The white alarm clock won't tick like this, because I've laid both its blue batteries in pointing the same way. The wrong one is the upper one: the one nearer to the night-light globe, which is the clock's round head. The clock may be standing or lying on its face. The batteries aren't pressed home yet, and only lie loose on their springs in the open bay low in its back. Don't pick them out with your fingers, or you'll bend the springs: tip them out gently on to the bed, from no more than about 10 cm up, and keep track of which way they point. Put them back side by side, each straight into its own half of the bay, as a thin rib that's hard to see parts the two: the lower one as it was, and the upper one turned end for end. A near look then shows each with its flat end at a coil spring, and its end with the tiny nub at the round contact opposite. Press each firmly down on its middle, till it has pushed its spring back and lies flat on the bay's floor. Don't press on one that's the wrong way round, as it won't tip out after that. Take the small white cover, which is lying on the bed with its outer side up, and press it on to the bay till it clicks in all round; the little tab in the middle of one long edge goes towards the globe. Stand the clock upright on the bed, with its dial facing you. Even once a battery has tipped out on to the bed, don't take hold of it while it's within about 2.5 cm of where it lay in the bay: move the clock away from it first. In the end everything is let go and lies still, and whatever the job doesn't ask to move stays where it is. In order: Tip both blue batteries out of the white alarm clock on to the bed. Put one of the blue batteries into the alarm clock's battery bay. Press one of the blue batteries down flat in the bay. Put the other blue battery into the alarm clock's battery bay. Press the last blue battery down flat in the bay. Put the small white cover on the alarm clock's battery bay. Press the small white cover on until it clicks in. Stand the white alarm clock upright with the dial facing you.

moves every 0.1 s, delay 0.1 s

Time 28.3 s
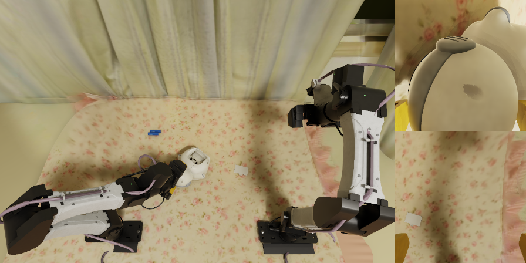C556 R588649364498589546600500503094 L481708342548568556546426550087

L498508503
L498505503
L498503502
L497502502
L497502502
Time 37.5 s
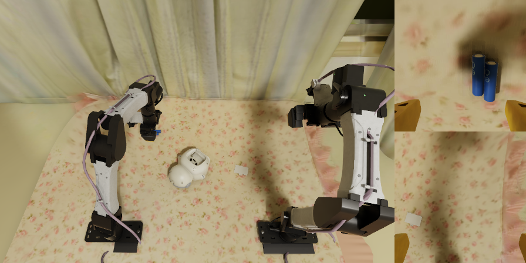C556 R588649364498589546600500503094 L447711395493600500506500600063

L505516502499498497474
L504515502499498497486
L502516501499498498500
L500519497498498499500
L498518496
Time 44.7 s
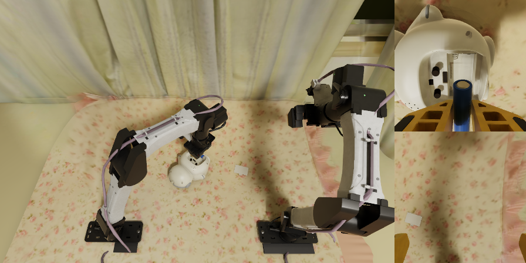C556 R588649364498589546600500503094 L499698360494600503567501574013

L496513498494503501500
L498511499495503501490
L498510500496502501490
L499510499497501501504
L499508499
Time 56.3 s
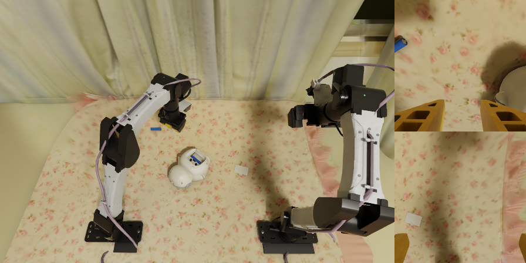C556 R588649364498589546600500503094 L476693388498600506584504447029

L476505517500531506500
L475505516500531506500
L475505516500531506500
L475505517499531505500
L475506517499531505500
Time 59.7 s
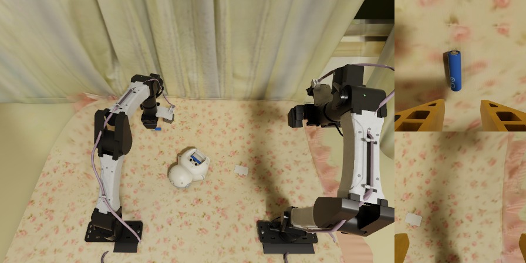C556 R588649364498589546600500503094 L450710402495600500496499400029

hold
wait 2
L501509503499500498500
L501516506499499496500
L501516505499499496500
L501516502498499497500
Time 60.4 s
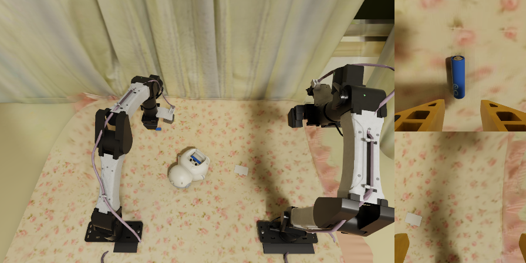C556 R588649364498589546600500503094 L450713404498600499496499400029

L502513502
L502511502
L501511500499500498500
L500509499
L500508499
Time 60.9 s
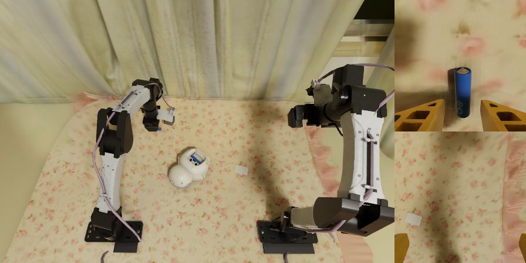C556 R588649364498589546600500503094 L451718405500600498497498400029

L500508500
L501508500
L500509499
L500507499
L500504499
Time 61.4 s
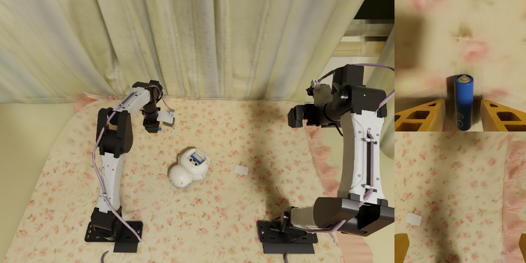C556 R588649364498589546600500503094 L451721405501600498497498400029

L500502499
hold
hold
hold
L500501500500500500478
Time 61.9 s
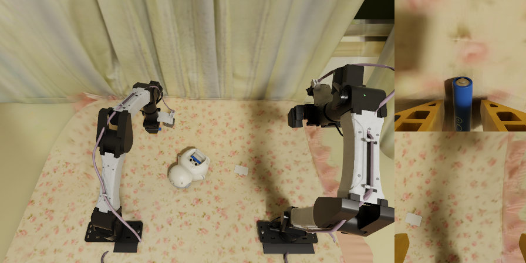C556 R588649364498589546600500503094 L451722404501600498497498400029

L500501500500500500478
L500501498499500500491
L500500498499500500495
L500500498499500500495
L500501498499500500495
L501485501503500499490
L502469504507499498490
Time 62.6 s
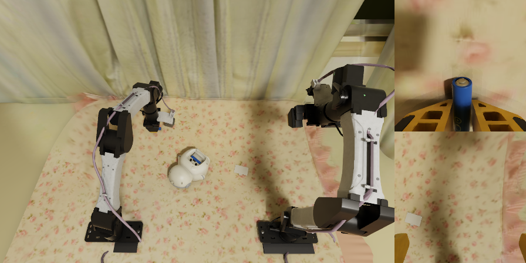C556 R588649364498589546600500503094 L451722405501600498497499400013

L510463500508492498504
L518457496509484498500
L524456494509477498490
L530460491508474498490
L529465488506471498504
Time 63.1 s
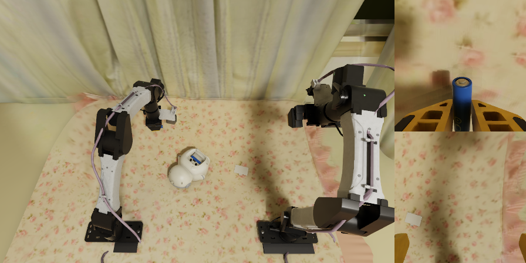C556 R588649364498589546600500503094 L457716403503600503513503401013

L525468486505470498500
L523467487506469498490
L523466486506469498490
L523465485506469498504
L522466485506468499500
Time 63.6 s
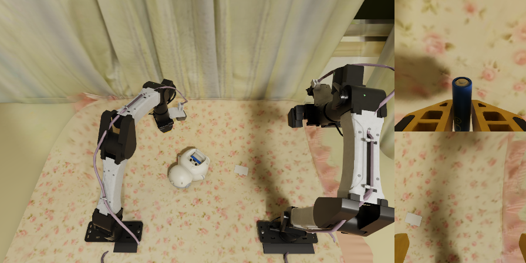C556 R588649364498589546600500503094 L466712399503600505542503409013

L520467485506468499490
L519467484507468499490
L518467484507468498504
L518466484507469498500
L517467483507469498490
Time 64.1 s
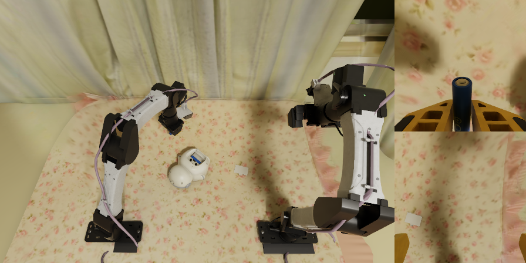C556 R588649364498589546600500503094 L475707392503600506571502430013

L516468482507469498490
L515468482507468498504
L515468482507468497500
L514469482507468497490
L513469481507468497490
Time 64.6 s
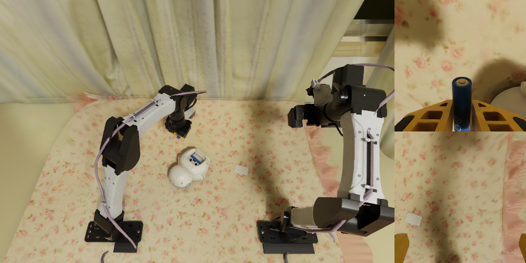C556 R588649364498589546600500503094 L484703385502600509593501462013

L512469481507469497504
L512469481507469497500
L511470481507469497490
L510470481507468496490
L509471480507468496504
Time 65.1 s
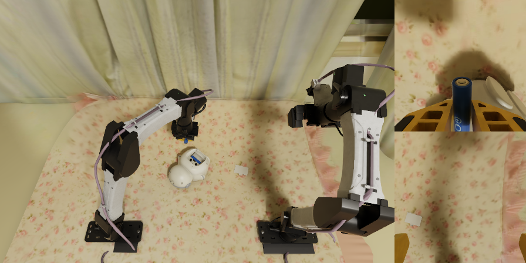C556 R588649364498589546600500503094 L490698377502599510600499496013

L508471480507468496500
L508471480507469496490
L507472480507469495490
L506472479507469495504
L506472479507468495500
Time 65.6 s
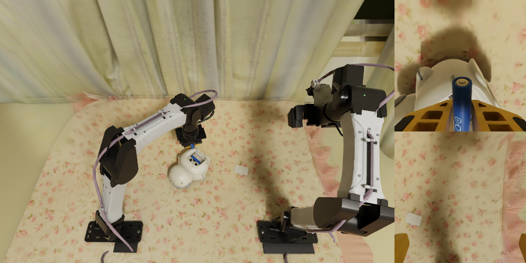C556 R588649364498589546600500503094 L495694368502599512595495530013

L505472480507468495490
L504473480507469494490
L503473480506469494504
L502473479506469494500
L502485488505477496490
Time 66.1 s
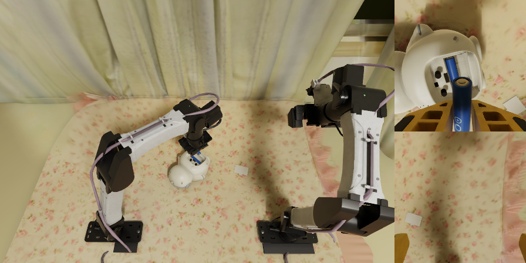C556 R588649364498589546600500503094 L498691360502599514581490558013

L500495496503485497490
L498502502502491499504
L499499504503495499500
L500500503502497499490
L501502502
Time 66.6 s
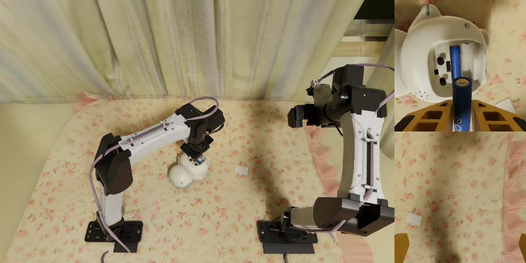C556 R588649364498589546600500503094 L499692357502599514571488569013

L501504502500498500504
L500505502
L501506503499498500490
L500507504
L500507504500499500504
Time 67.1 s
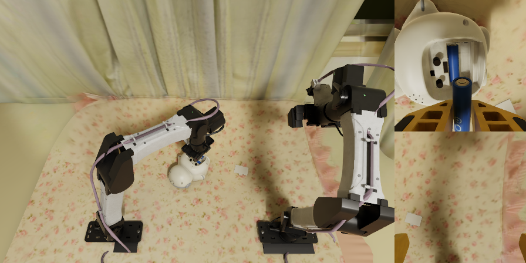C556 R588649364498589546600500503094 L500695357503599513571489569013

L499504503
L498501502501499501490
L498499502
L498498502501499501504
L498498502
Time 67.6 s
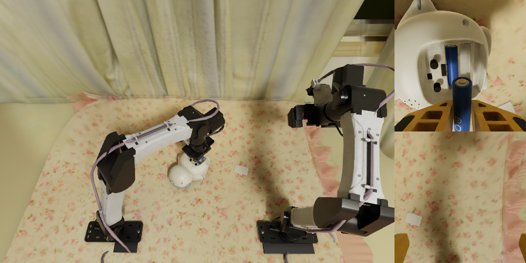C556 R588649364498589546600500503094 L500697358504599512571489570013

L498498502501499501490
L498498503
L498498503502499501504
L498498503
L499497502502499501490
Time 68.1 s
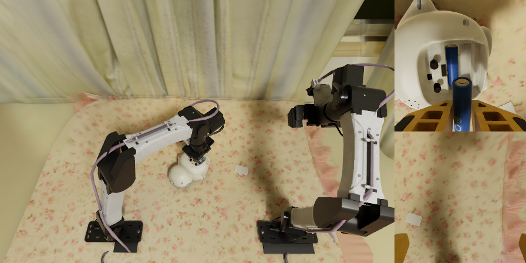C556 R588649364498589546600500503094 L500697358504599511571489570013

L498497502
L498497502502499501504
L498497502
L498505506501499500490
L498510509500499499490
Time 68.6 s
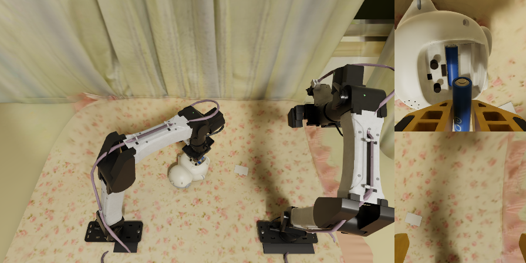C556 R588649364498589546600500503094 L500697358504599511571489570013

L497514510499499499504
L497513507
L499511504498501500490
L500510503
L500509503499502499504
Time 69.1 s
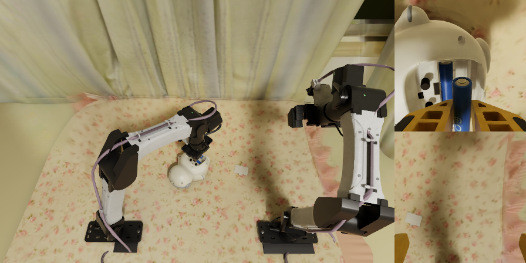C556 R588649364498589546600500503094 L499701361504599511569489572013

L500510502
L500509502500501500490
L500510501
L500507501500501500504
L500504500
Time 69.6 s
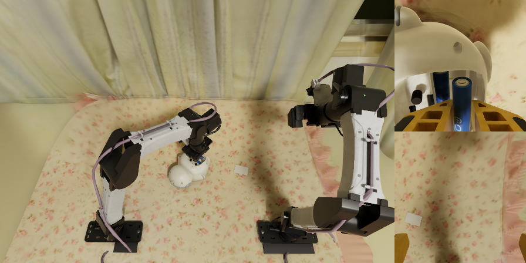C556 R588649364498589546600500503094 L500705362505599510569489571013

L500501501500501500490
hold
L500501501500500500504
L500501501500500500514
hold
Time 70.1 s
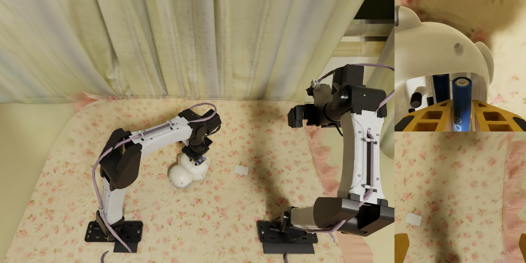C556 R588649364498589546600500503094 L500706362505599510569489571015

hold
L500500501500500500491
L500500501500500500491
hold
hold
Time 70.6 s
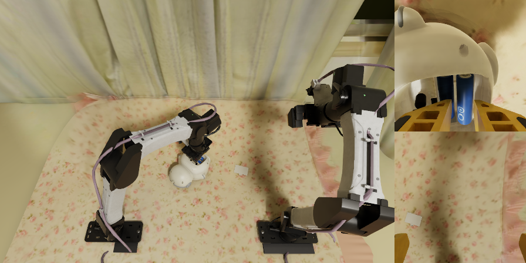C556 R588649364498589546600500503094 L499706362505599510569490571017

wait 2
L501483501504501496500
L502466502507501493500
L502467501507501493500
L501469501506500494500
L501482500503500496500
L501492500501500499500
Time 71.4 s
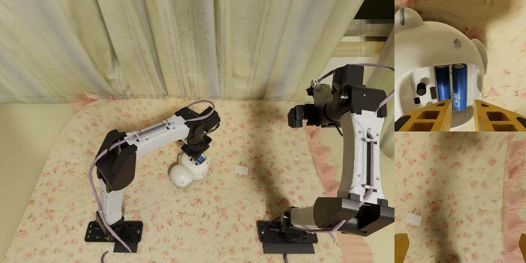C556 R588649364498589546600500503094 L500702362509599512569485571017

L500496500
L500499500500500500500
L500502500
L500505499499500501500
L500507499499500502500
L499508499
L500504500
hold
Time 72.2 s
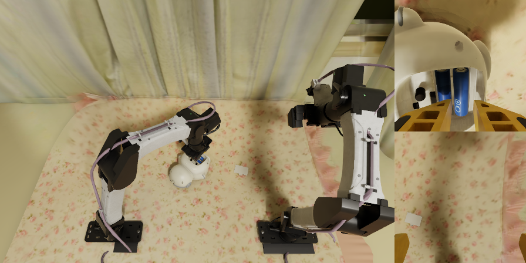C556 R588649364498589546600500503094 L500704362507599511569487571017

hold
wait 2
L500501499500500501489
L500501499499500500489
hold
hold
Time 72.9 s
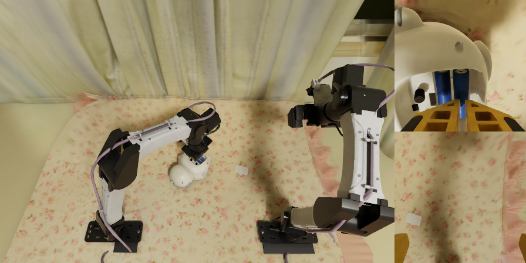C556 R588649364498589546600500503094 L500704362507599511569487571003

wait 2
L500504500499500502500
L500509500499500503500
L498513499
L497515497
L494520495
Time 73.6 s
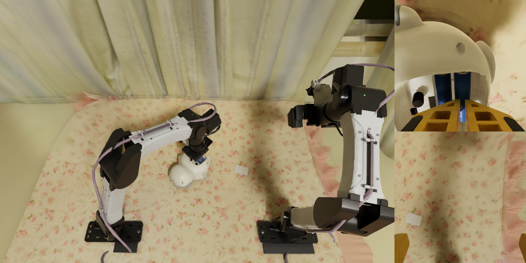C556 R588649364498589546600500503094 L500706362507599510570488571003

L489523492498500503500
L487525490498500504500
L485530488497500505500
L485530488496500506500
L485530488495500508500
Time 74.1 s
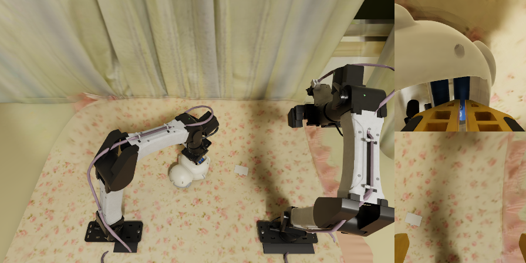C556 R588649364498589546600500503094 L500707362512598514569482570003

L492513494494500509500
L499496500494500508500
L500481501498500503500
L502465503505500496500
L503450504510500490500
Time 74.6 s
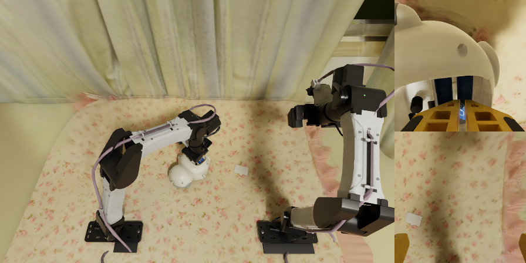C556 R588649364498589546600500503094 L500707362506599509570489571003

L504435505513500487500
L504442504512500488500
L503459504508500492500
L501482503504500497500
L501493502502500499500
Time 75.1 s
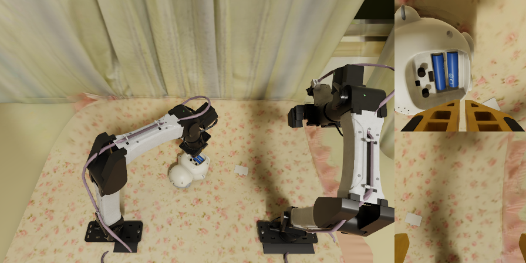C556 R588649364498589546600500503094 L500694362515598516568478570003

L501496502501500500500
L501499503
L501502503500500501500
L501504503
L501505503500500502500
L501503503
L502500503
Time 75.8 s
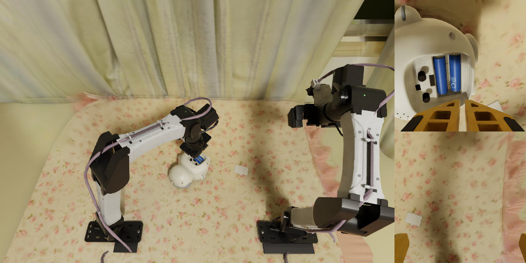C556 R588649364498589546600500503094 L500697362513598515569481570003

L501497503
L501496503
L501496503
L501496503
L501496503
L501496503
L501496503
L501496503
L501496502
L501497502
L501498501
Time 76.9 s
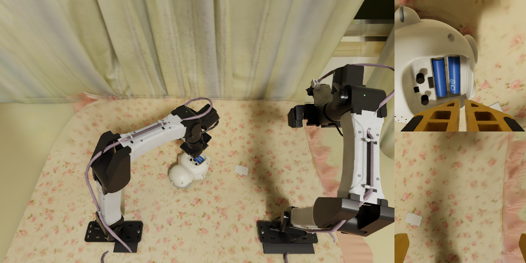C556 R588649364498589546600500503094 L500697362512598515569481570003

L501498501
hold
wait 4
R490511503497501503482 L493494497501508498540
R481522507494502506482 L486488494503515496540
R483522506494503506491 L485488493502514496540
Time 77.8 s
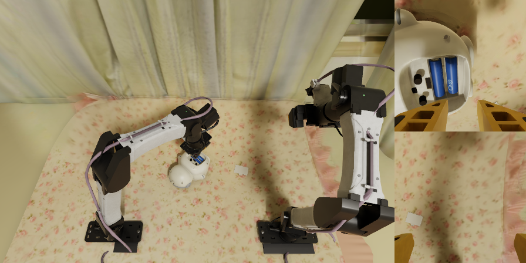C556 R586650364497589545600502504082 L500697363513598516571479567033

R481526506492505507500 L484484489502515496540
R477530506491506508500 L485486487502516495540
R472535506489506508500 L484488485502517495520
R472537503488507508500 L483488485503518494506
R471537501488508507500 L484488485503519494500
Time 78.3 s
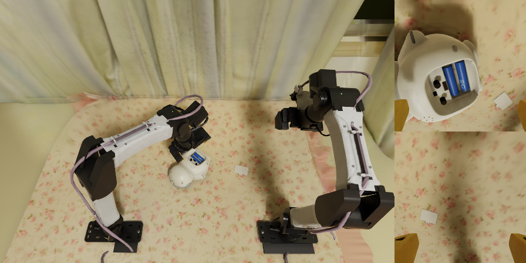C556 R577661366490593535599510500077 L494692362520596519581473552093

R472536499488508507500 L484489484503519495500
R472536496488508506500 L485490484504519495500
R472537494488508505500 L485492483504519494500
R471536492488508504500 L485492483504519494500
R472536489487509503500 L485493482505519495500
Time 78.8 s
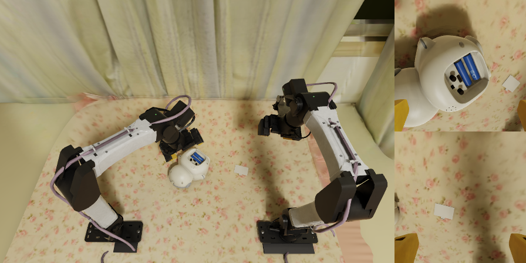C556 R565675365486596522598516493077 L489687359529593521588466532093

R473536486487509502500 L487494482506519495500
R474536485487509502500 L487496482506519495500
R476536483487509501500 L487496482506518495500
R476536481487509500500 L487497482506518496500
R476535479487509499500 L488498482506518496500
